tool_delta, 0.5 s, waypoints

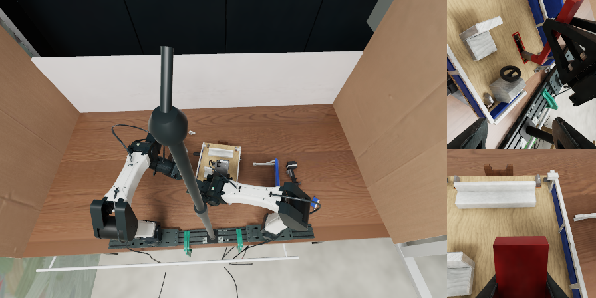R 2 827 376, 18 58 79, 98 -5 -18, 28. L -143 796 356, 77 63 -5, 54 -70 -46, 50. Camera 1010, 0 86 52, 100 0 0

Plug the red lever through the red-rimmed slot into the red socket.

R489504511505495499472 L500500500500500500501
